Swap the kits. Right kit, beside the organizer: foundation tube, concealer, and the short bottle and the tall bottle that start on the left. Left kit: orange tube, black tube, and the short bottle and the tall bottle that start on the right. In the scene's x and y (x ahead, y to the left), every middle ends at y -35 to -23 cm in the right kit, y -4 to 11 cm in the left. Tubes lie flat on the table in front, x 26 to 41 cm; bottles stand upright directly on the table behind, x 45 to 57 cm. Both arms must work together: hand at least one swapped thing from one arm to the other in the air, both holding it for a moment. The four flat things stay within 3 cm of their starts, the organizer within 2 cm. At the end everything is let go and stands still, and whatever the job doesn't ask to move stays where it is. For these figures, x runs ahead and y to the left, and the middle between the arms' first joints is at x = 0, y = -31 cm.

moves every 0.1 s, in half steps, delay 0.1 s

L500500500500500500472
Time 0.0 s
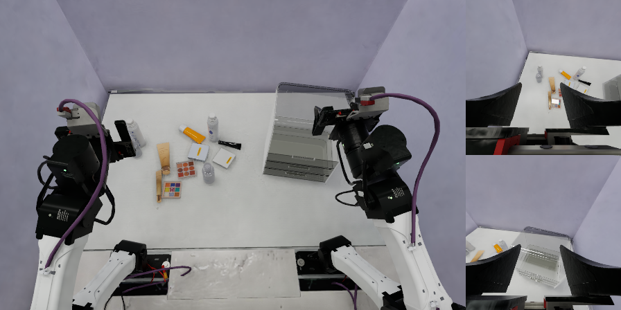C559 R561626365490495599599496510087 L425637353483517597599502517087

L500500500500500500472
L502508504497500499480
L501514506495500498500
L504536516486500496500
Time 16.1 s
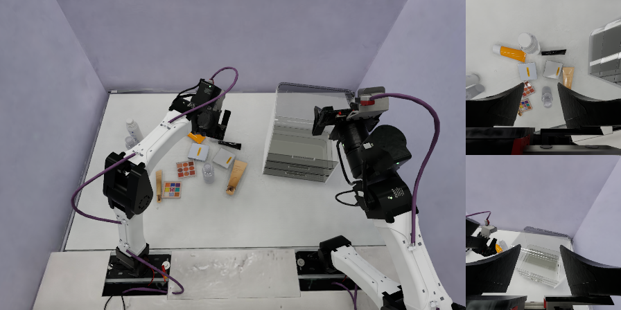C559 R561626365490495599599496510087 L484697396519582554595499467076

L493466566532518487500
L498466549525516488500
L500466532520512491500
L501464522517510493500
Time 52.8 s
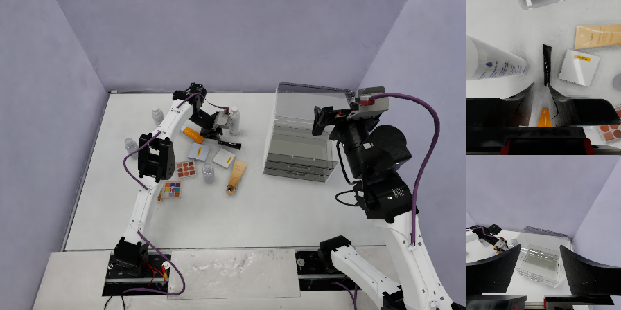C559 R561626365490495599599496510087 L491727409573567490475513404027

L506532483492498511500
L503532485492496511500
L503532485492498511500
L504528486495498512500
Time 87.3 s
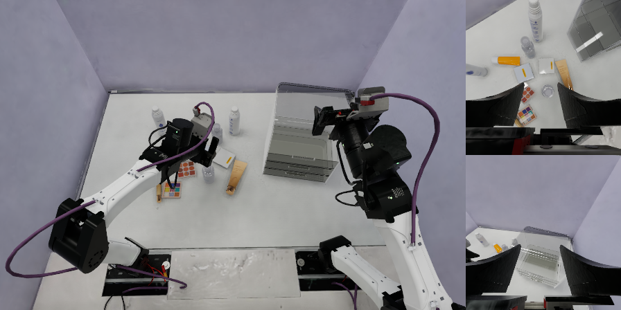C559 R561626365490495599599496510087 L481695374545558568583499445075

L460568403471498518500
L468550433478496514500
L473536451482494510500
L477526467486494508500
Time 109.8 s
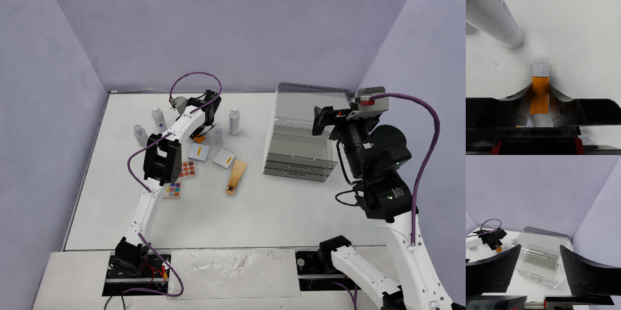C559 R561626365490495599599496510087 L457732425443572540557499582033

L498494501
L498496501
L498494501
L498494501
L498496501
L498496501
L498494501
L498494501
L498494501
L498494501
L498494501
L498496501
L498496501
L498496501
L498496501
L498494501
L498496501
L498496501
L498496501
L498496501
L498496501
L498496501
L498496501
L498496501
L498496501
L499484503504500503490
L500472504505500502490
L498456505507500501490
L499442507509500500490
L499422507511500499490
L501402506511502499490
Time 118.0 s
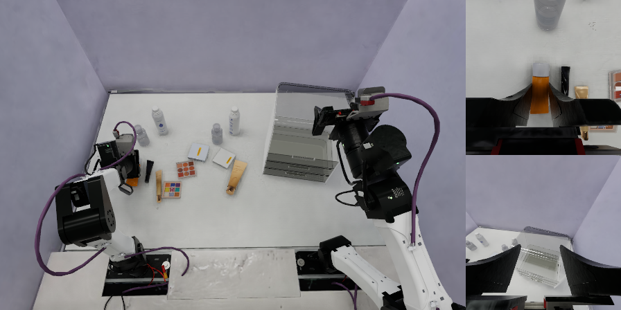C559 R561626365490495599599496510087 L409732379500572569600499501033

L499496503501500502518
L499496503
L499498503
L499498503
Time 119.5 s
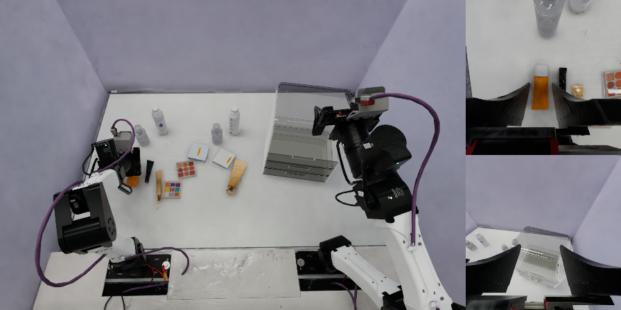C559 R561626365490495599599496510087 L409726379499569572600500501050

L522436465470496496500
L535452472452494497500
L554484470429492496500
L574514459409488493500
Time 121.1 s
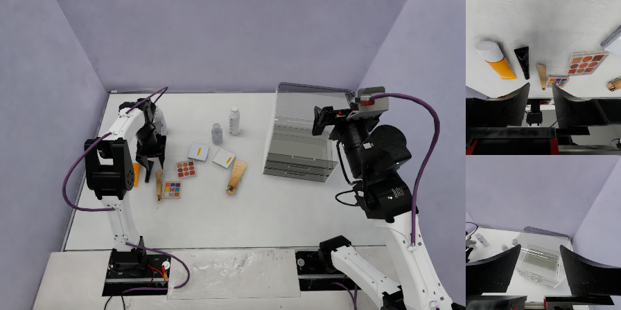C559 R561626365490495599599496510087 L432723376503600492600497509050

L503482476489494504500
L504482477489496504500
L504482477489496504500
L502482478489496504500
L504482477489496504500
L502482478489496504500
L502482478489496504500
L502482478489496504500
L502482478489496504500
L502482478489496504500
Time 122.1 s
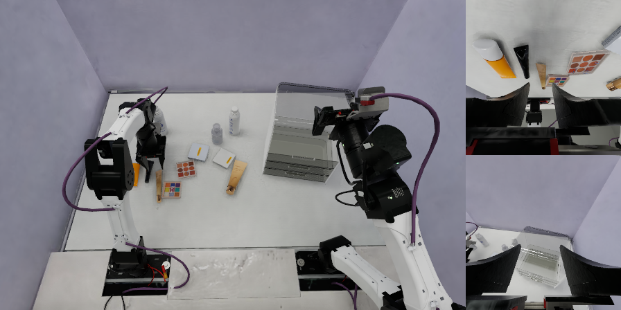C559 R561626365490495599599496510087 L432723376503600491599498510050

L502486478489496504500
L502490478490498503500
L499496482491498505500
L498498488495500503500
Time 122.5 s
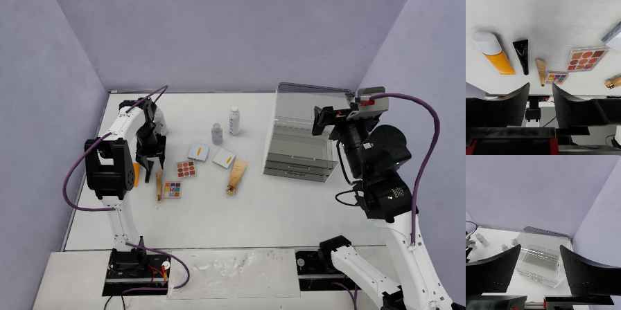C559 R561626365490495599599496510087 L432721374503599489599498511050

L499498489
L498498492
L498498492
L498498492
L500498491
L500498491
L498498492
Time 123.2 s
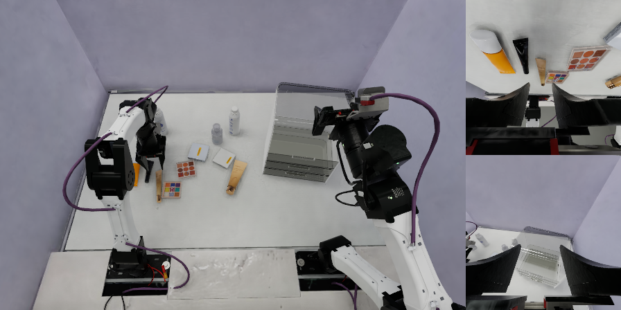C559 R561626365490495599599496510087 L432721374502599488599499511050

L499498494
L499500494
L499500494496500502491
L499500494496500502491
L499506494496498502493
L501512493
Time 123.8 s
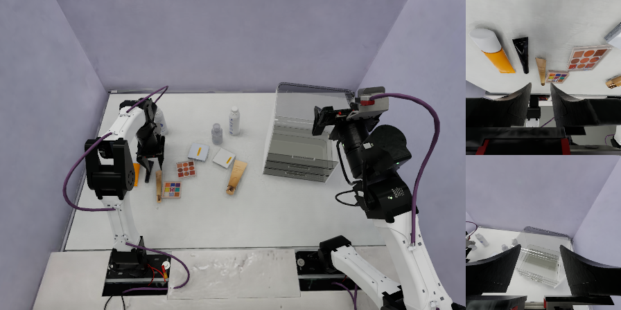C559 R561626365490495599599496510087 L432721374502599488599499511042

L501530490498496501500
L502548487498494501500
L503564485498494501500
L503568489
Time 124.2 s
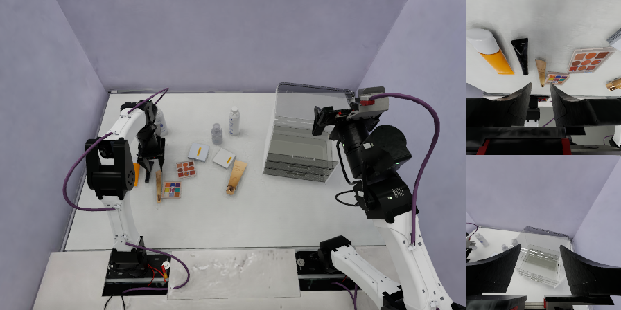C559 R561626365490495599599496510087 L432724373502599487599500513042

L503560496
L502554499
L501542497
L503534496
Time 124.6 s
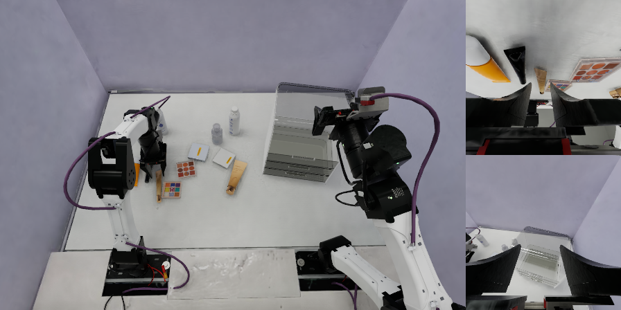C559 R561626365490495599599496510087 L433731372502599487599500515042

L502524495
L501520493
L500518488
L500516488
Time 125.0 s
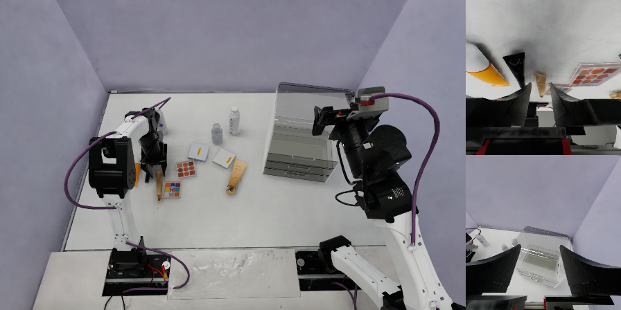C559 R561626365490495599599496510087 L433732373502599489599500515042

L499516487
L499516487
L499516487
L499516487
L499516487
L500514488
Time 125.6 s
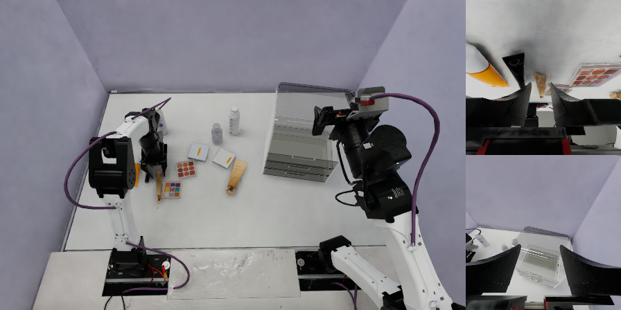C559 R561626365490495599599496510087 L433733373502599488599500515042

L502508495
hold
hold
hold
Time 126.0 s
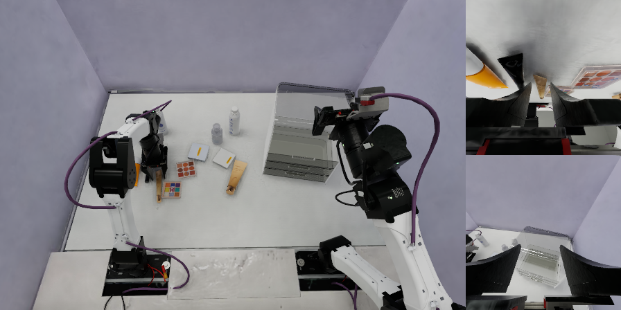C559 R561626365490495599599496510087 L433734372502599487599500515042

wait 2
L499500498498500501494
L499500498498500501494
L499500498498500501488
L499498498500500500488
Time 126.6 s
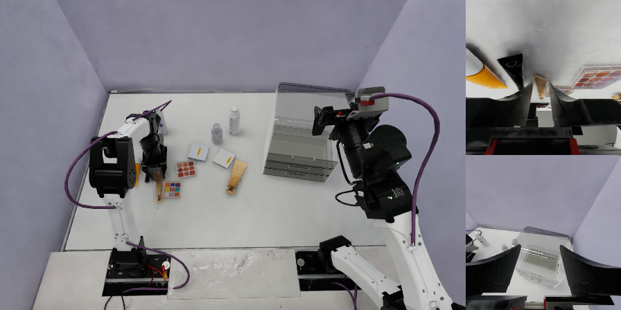C559 R561626365490495599599496510087 L433734372502599487599500515036

L499498498500500500488
L499498498500500500488
L499498498500500500488
L499498498500500500488
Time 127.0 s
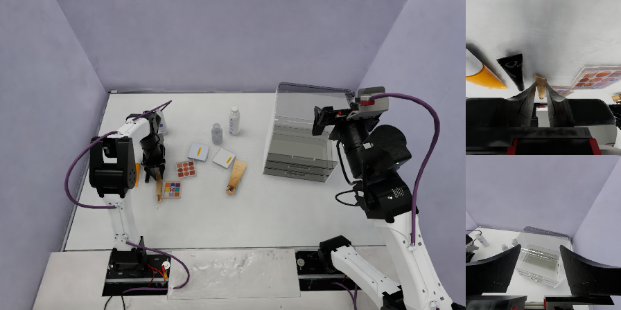C559 R561626365490495599599496510087 L433735372502599487599500515021

L499498498500500500490
L500498500500500500491
L500498500499500498492
L500498500499500498493
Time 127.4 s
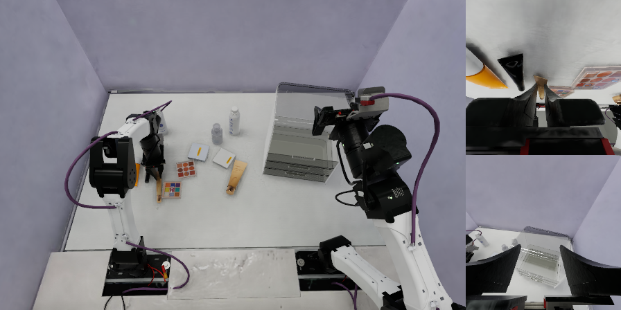C559 R561626365490495599599496510087 L433735372501599487599501515013

L500498500499500498495
L500498500499500498495
L500498500499500498504
hold
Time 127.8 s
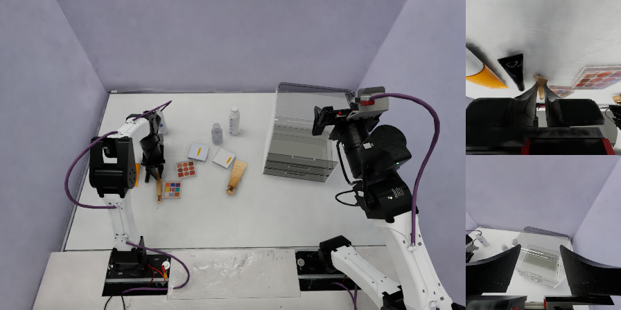C559 R561626365490495599599496510087 L433735372501599487599501515013

hold
hold
hold
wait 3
L501496502
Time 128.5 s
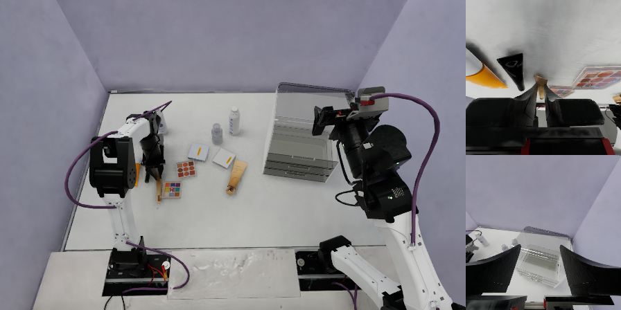C559 R561626365490495599599496510087 L433735371501599486599501515013

L502498504
L502496504
L502496504
L500496504
L500496504
L500496504
L503496505
L503496505
L503496505
L500496504
L500496504
L500498504
L501498506
L500498504
L500498504
L500498504
R500500500500500500470 L501490506504502500500
R500500500500500500470 L502482508506502499500
R500500500500500500479 L501472511509500500500
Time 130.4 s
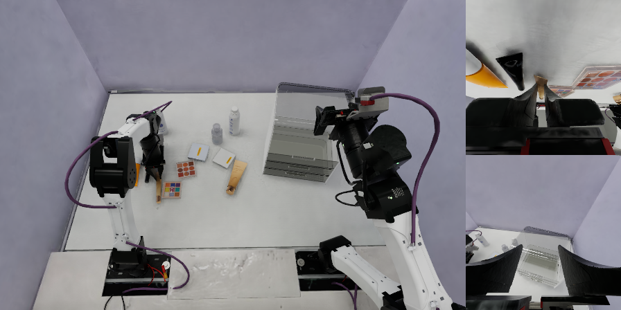C559 R561626365490495599599496510068 L433735371501599486599501515013

L501462511511500499500
R496500500499500503500 L501442511511500499500
R491500500500500504500 L500422509511500499500
R479502503499500514500 L502388508512498498500
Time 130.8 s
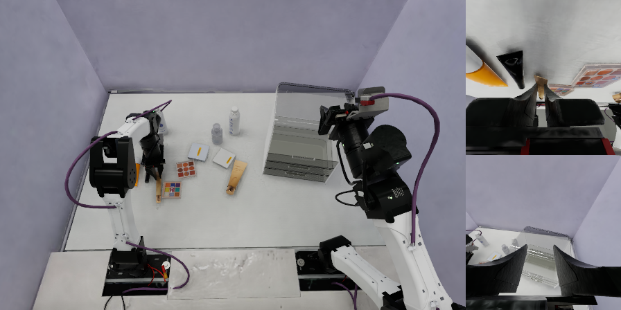C559 R561626365490495599599496510057 L433733371501599485599501515013

R467502502498502522500 L504362503516496496500
R447504504498504538500 L514348497528484485500
R436504508498508549500 L522346490538472477500
R421510510497512565500 L533362489549456464500
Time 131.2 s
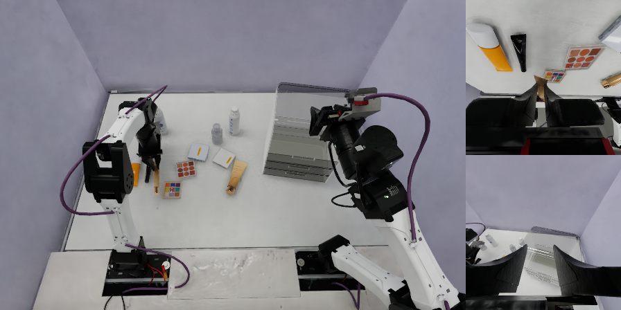C559 R553626364486496599599505514057 L434717373505600494599496516013

R414516513495516578500 L536380494556446457500
R405528514495518585500 L540408498560440451500
R403530515493520591500 L545424512563440449500
R402534513495520594500 L547426531569438446500
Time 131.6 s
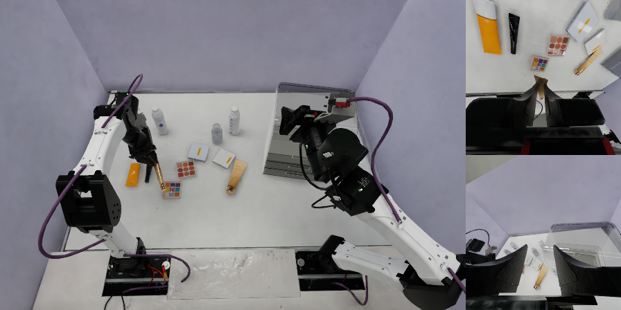C559 R535629365487496599593535513057 L438698368520596520590474535013

R401536511496520596500 L547422543573438446500
R400544509497518598500 L544414551577436446500
R397552509496518596500 L542406555580436447500
R399562508496516596500 L543398556582436446500
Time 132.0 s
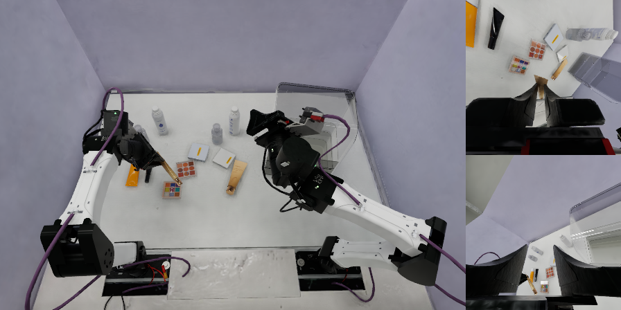C559 R517635367494496600572569507057 L443691366529581552569445547013

R401572507497514593500 L543392556582436446500
R407580506496512589500 L536386558583434447500
R412584503496512584500 L527380558585430446500
R426578502498510574500 L518378557583430447500
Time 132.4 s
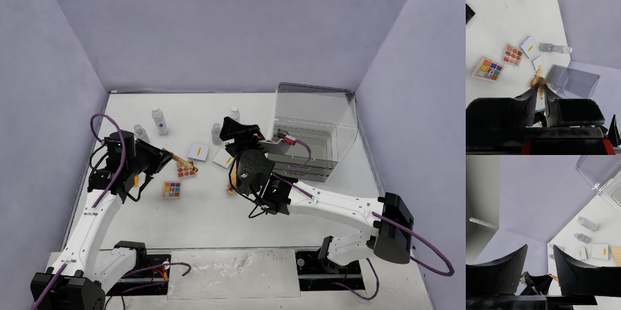C559 R501645368499498600543590503057 L450684367527559576546422543013

R436570501498510567500 L508378552580428447500
R454550500500508555500 L496378546575432449500
R465536499500506546500 L486382537571436451500
R478516498500506534500 L475390530563444456500
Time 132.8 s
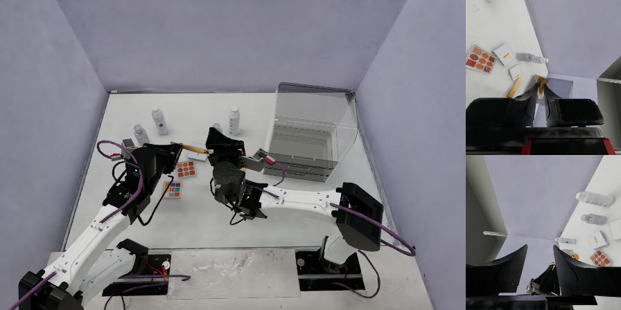C559 R489660369502500600513599500057 L459675370513529595521406526013

R485506497500504525500 L471402523554452461500
R492498498500504516500 L472420515543462470500
R495494498501504511500 L474434510536470473500
R496496497500504504500 L477448504527478478500
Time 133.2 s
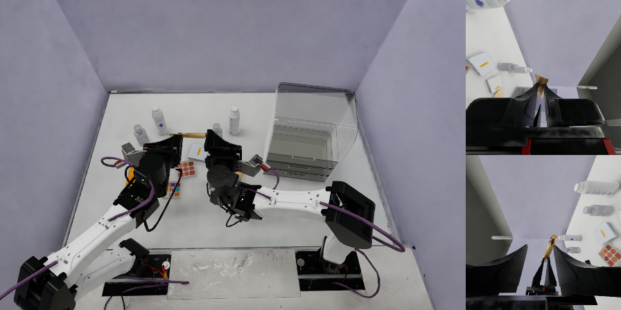C559 R487661369503500600501600500057 L458667373498511599508401511013

R496498497 L480460502523484483500
R496500497 L483468498519490485500
R496500497 L486472499516492487500
R496500497 L489476497514494488500
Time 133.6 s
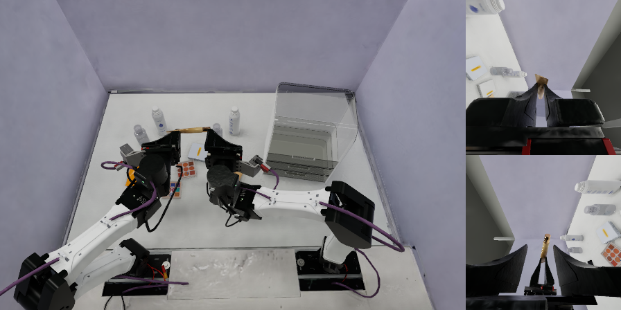C559 R488661369504500600499600500057 L457664373493506600504400506013

R496500497 L489476497514494488500
R495500496 L489476497514494488500
R494500497 L489476497514494488500
R495500498 L490476499514496488500
R495500498 L490476499514496488500
R496502497 L492476498514496488500
R496502497 L494476497515496490500
R496502497 L494476497515496490500
R496502497 L492476498515496490500
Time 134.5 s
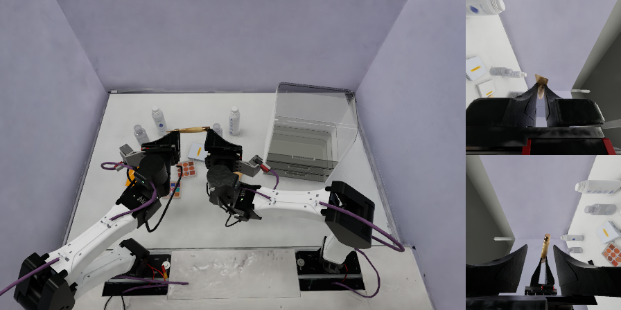C559 R488661369504500600499600500057 L457664373492506600503400506013

R496502497 L492478498513496491500
R496502497 L492480498513496491500
R497504499 L492480498513496491500
R498506501 L491480496513496491500
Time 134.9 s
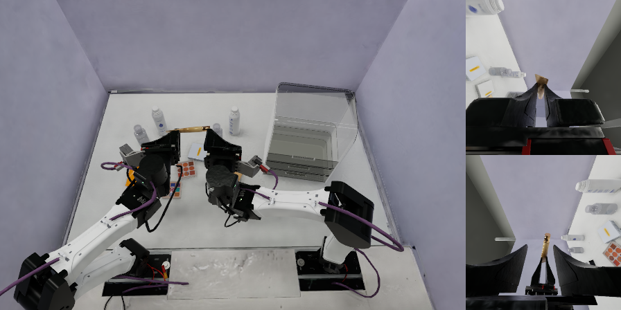C559 R487660368504500600498600501057 L457664373492505600503400506013

R500506500 L492480498513496491500
R500506500 L492480498513496491500
L492480498513496491500
L492480498513496491500
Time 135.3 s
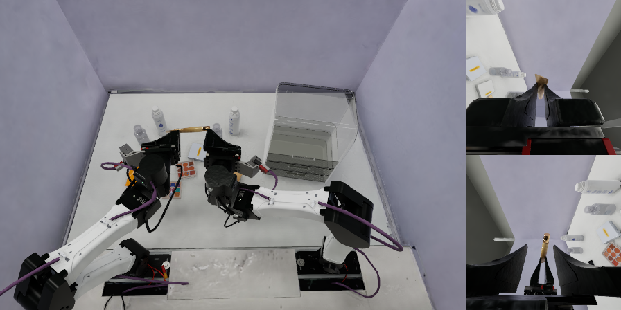C559 R487661368505500600499600500057 L457664373492505600503400506013

L492480498513496491500
L492480498511496491500
L492476498511496491500
L495476498510498492500
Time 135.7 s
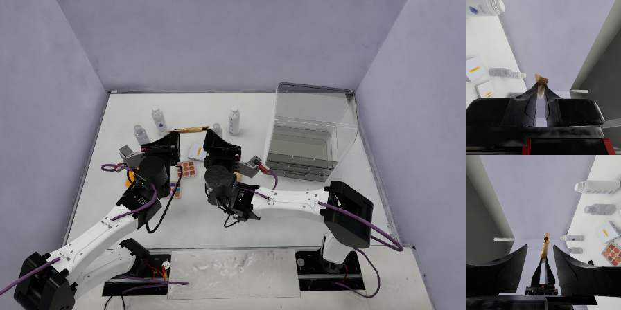C559 R487661368505500600499600500057 L456664373491504600502400504013

L496478497510498492500
L496482497508500493500
L496482497508500493500
L498482496506500494500
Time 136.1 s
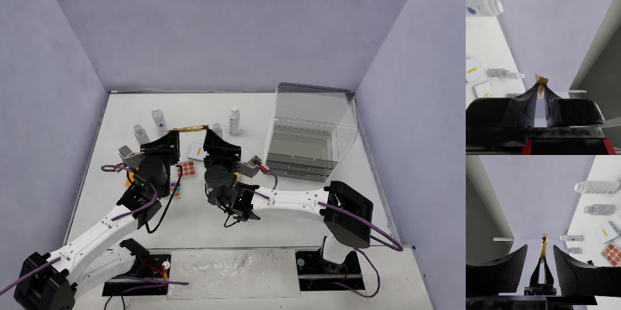C559 R487661368505500600500600500057 L456663373491503600501400503013

L499482498506500494500
L499482498506500494500
L498482496506500494500
L498482496506500494500
R497502504 L498482496506500494500
R495504507 L498482496506500494500
R484508520497500504500 L498482496506500494500
R474512531 L499482498506500494500
R464510543497500506500 L499486498506500494500
R462508551496498505500 L500490500
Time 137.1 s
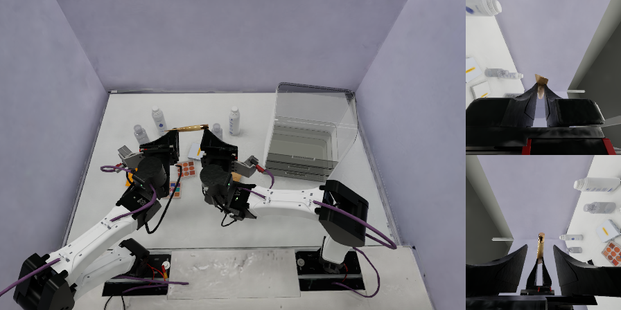C559 R485662369505501600499600499057 L456663373491502600500400502013

R467504552 L500494500
R469500547
R475500534
R479500528
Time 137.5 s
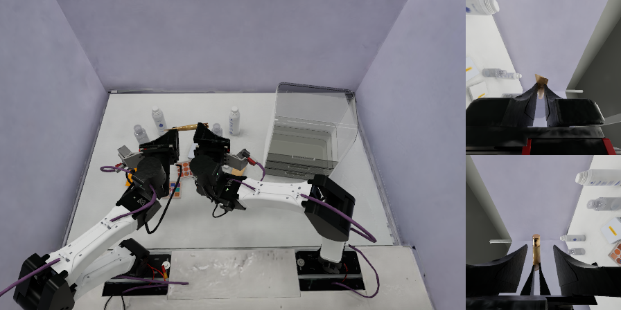C559 R479664376506502600498600498057 L456661373491501600499400500013

R485500522
R488496520
R494496517
R496494514
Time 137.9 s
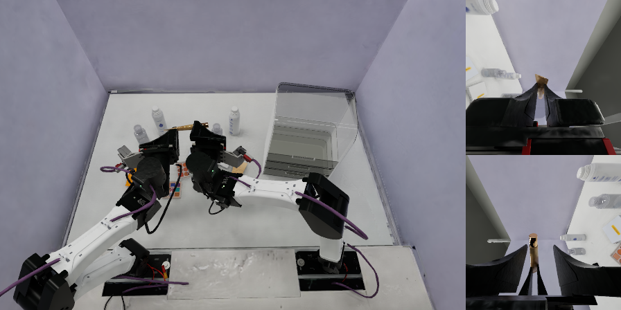C559 R477664378505503600498600497057 L455661373491500600498400500013

R500496512
R500496512
R500494512
R500494512
R500494512
R500494512
R500494512
R500496509
R500498504
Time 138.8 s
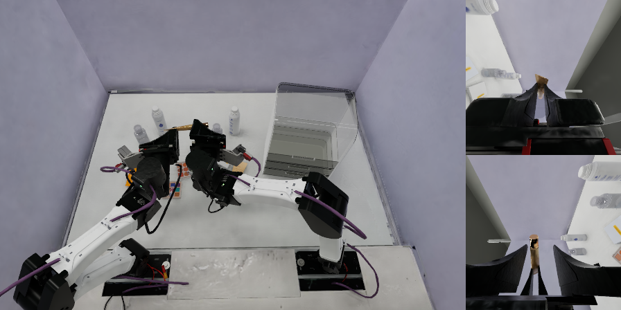C559 R477664380505503600498600497057 L455661373491500600498400500013

hold
hold
hold
R498500501501500502494
R498500501501500502494
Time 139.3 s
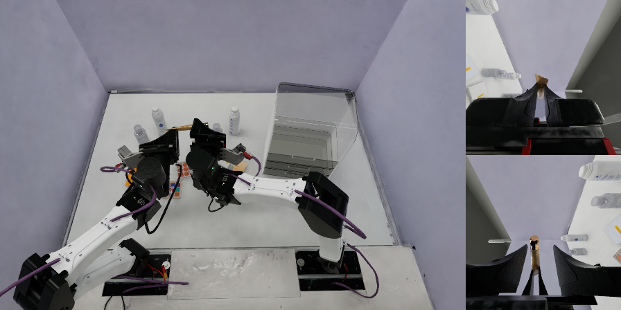C559 R477664380504503600498600497057 L455661373491500600498400500013

R500500500500500500488
R500498500501500502488
R500496500501500502488
R500496500501500502488
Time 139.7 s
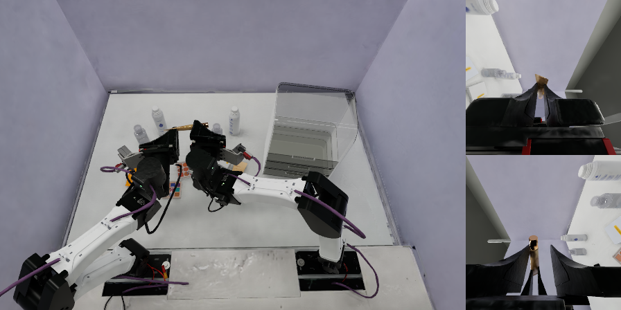C559 R477664380504503600498600497042 L455661373491500600498400500013

R500498500501500502488
R500498500501500502488
R500500500500500500488 L500496500
R502502499500500500488 L500494500
